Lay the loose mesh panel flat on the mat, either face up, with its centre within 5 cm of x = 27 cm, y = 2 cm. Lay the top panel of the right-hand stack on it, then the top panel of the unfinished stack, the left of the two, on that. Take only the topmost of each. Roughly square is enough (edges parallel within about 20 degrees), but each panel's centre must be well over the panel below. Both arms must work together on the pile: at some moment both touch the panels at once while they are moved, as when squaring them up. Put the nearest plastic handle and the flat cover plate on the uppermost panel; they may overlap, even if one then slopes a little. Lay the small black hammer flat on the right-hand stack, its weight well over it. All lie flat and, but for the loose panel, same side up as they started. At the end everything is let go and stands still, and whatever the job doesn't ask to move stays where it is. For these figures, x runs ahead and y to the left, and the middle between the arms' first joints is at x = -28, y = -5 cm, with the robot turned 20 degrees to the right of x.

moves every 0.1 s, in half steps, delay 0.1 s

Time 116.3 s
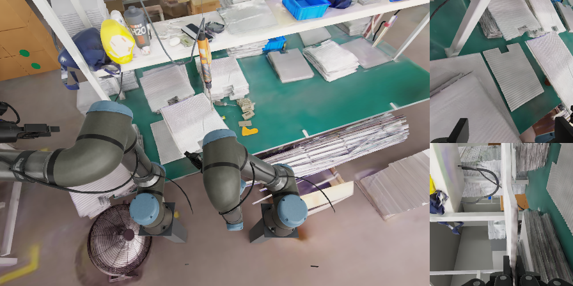C558 R461711375420504559503600496006 L342656370552569549583447487087

R499502496
hold
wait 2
R484514501498502500494
R440548504492508498494
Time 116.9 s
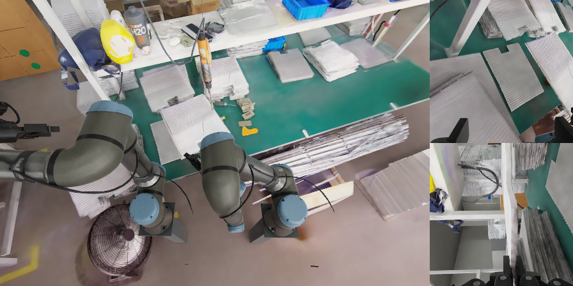C558 R461712374420505560503600496006 L342656370552569549583447487087

R386588509487514495494
R351614510485520493494
R345616507485522493494
R367600503489520496494
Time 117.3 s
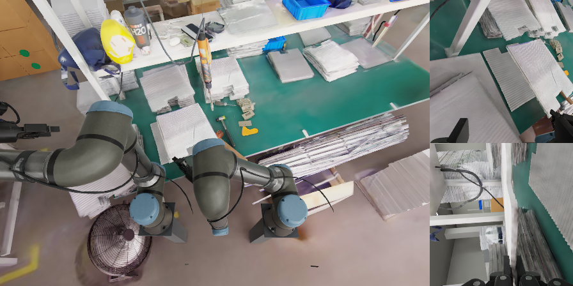C558 R437730375427513568505599487006 L342656370552569549583447487087

R410566502493514496494
R459530500498506498494
R490508500
hold
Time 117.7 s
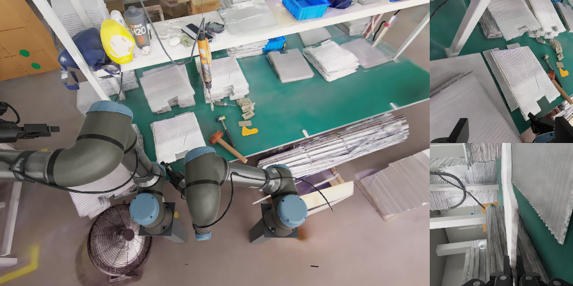C558 R426738376432516571506599484006 L342656370552569549583447487087

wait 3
R500508502498500500494
R498516502
R497524504
R497524504498500500494
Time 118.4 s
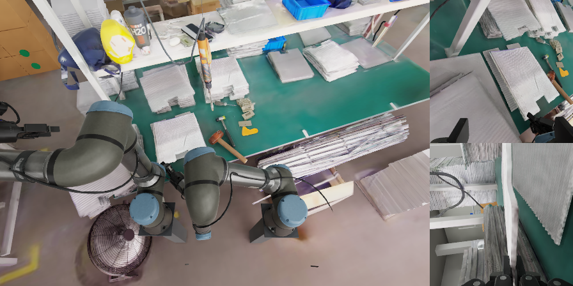C558 R425740376432516571506598483006 L342656370552569549583447487087

R500516502490500498540
R500508500485500495540
R500500500481500494540
R500498500481502494540
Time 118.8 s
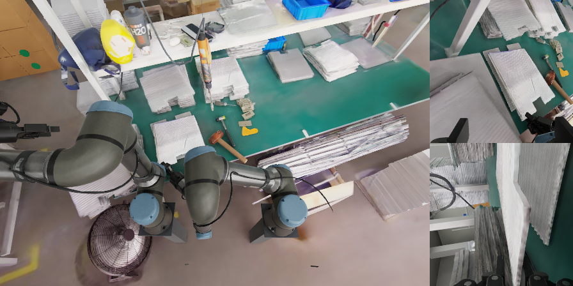C558 R425743376432522570508597477024 L342656370552569549583447487087

R500498500481502494540
R500500498481500494540
R508500491486496497532
R516498481490494500520
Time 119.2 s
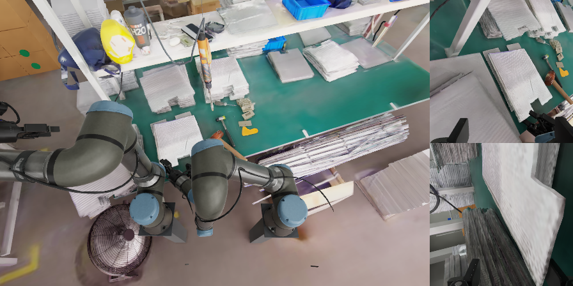C558 R425743376433533567512593466074 L342656370552569549583447487087

R523498476496492501507
R522496474495492503500
R521498476495492503500
R521498476495492503500
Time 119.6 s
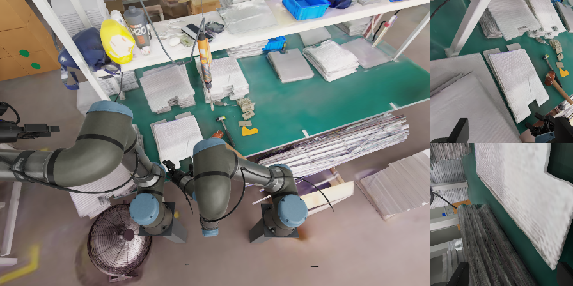C558 R429743372430535562513592463087 L342656370552569549583447487087

R525474487501492504500
R531448498505494505500
R533430507509494506500
R535430509509494506500
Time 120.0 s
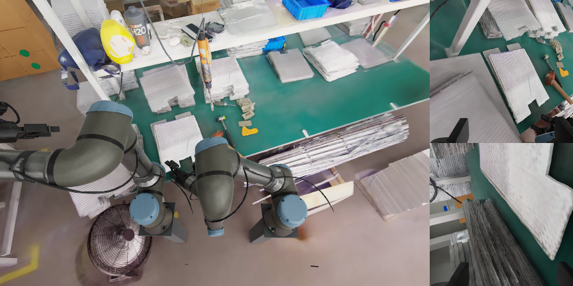C558 R434738370426533559512593464087 L342656370552569549583447487087

R522458504507496504500
R510482502
hold
hold
